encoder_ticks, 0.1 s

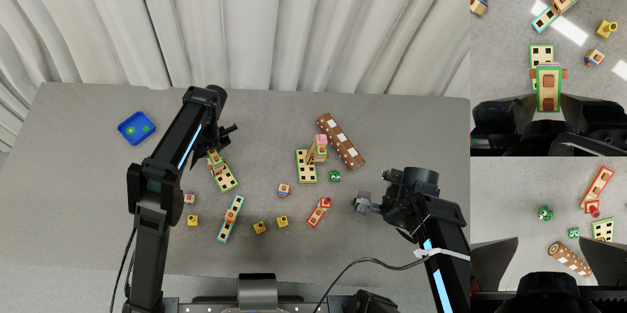R joints -19 72 46 -46 0 0, 246 -334 193, 28 -8 -96, 32 95 1, 79. L joints -17 136 122 -77 2 -45, 433 109 172, -4 -1 -100, -46 89 1, 31. Camera 55 30 936, 43 1 -90, -1 -100 -2
1837,2871,2576,1523,2049,2049,79,1854,3600,3436,1171,2071,1539,31

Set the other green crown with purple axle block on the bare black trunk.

1837,2871,2576,1523,2049,2049,79,1854,3599,3433,1173,2069,1537,0
